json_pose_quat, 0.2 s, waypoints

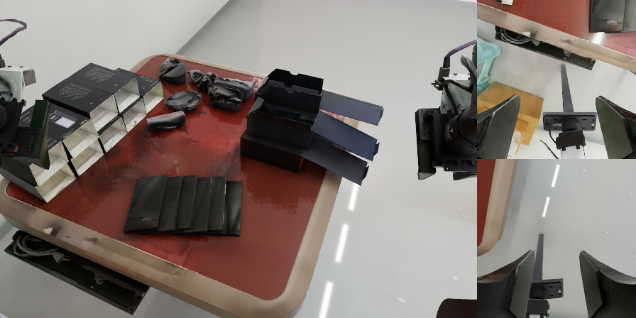R 285 -367 323, 54 -9 -84, -3 -100 9, 51. L 275 354 311, 47 -1 -88, -1 -100 0, 87. Camera -153 -63 772, 70 5 -71, 7 -100 0
{"right": {"position": [0.285, -0.367, 0.323], "rotation": [0.046, 0.958, -0.004, 0.283], "gripper": 0.051}, "left": {"position": [0.275, 0.354, 0.311], "rotation": [0.001, 0.970, -0.007, 0.243], "gripper": 0.087}}

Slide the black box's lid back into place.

{"right": {"position": [0.273, -0.357, 0.313], "rotation": [0.013, 0.970, -0.011, 0.241], "gripper": 0.052}}
